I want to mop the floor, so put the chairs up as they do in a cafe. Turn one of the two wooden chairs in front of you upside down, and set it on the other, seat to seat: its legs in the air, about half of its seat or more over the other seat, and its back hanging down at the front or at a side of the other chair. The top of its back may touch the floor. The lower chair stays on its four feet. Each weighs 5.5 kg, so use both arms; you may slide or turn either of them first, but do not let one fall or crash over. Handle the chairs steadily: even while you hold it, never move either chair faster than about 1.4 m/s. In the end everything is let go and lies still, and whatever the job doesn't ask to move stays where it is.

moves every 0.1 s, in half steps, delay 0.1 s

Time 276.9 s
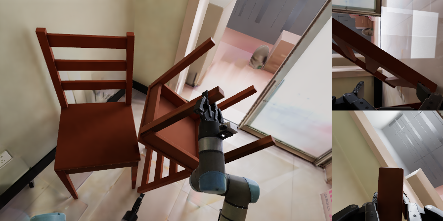C547 R557619383504480598585553507038 L515825358540520589491598482087

R497508510
R497510510
R497510510
R497510510
R499510512
R499510512
R499510512
R499510512
R499510512
R499510512
R497510512
R497510512 L511476511500502498500
R497510512 L521452525500504498500
R499510512 L537416544500508498500
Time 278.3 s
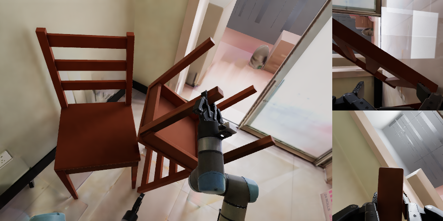C547 R557619382504480598585553507038 L517821360541519589492598483087

R499510512 L544402553500510500500
R499512512 L554390558500512500500
R499512512 L560394557500510500500
R499512512 L566398558500510500500
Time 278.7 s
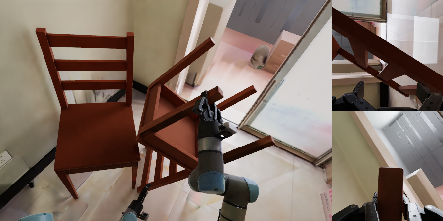C547 R557619382504480598585553508038 L526803370547519586491598483087

R499512512 L572404558500510500500
R499512512 L576412557500512500500
R499512512 L578416555500510500500
R499510512 L569430546502508500500
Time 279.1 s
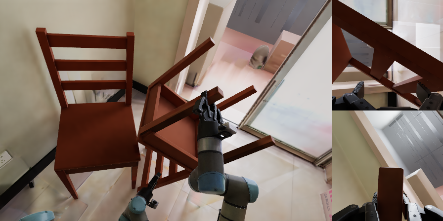C547 R557619382504480598585553508038 L539787380553519583490598484087

R499510512 L560442539502508500500
R499512512 L540474521
R499512512 L527496509
R499512512 L514512498
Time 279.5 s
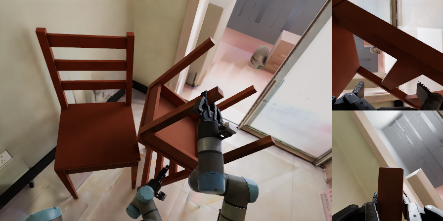C547 R556619382504480598585553508038 L548780385556519581489598485087

R499510512 L514508498
R499510512 L514506500
R499512512 L512506499
R498512514 L512504501
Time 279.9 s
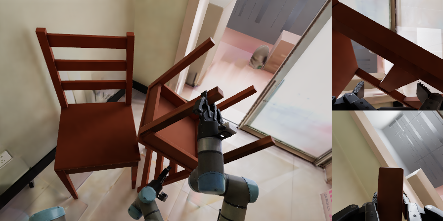C547 R556619382504480598585553507038 L550781384556519581489598485087

R498512514 L510500501
R498510514 L510500503
R498512514 L510500501
R499512512 L510500503
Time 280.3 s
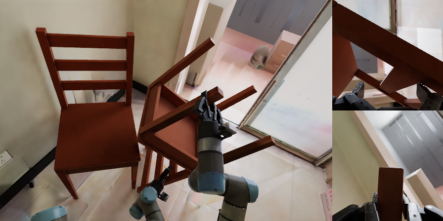C547 R556619382504480598585553508038 L551782385556519581489598485087

R499512512 L510500501
R499512512 L506500501
R498512514 L506500501
R498512514 L506500503
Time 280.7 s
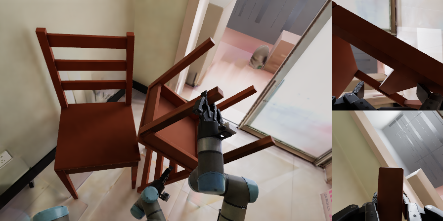C547 R556619382504480598585553508038 L552781385556519581489598485087

R499512512 L508500503
R499512512 L508502501
R499510512 L506502501
R499510512 L506502501
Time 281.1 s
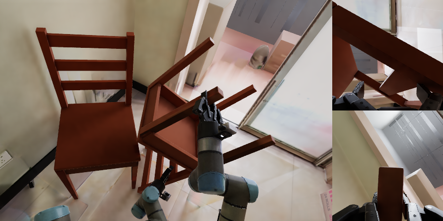C547 R556619382504480598585553508038 L553781385555519581489598485087

R499510512 L508500501
R499510512 L508500501
R499510512 L508500501
R499510512 L508502501
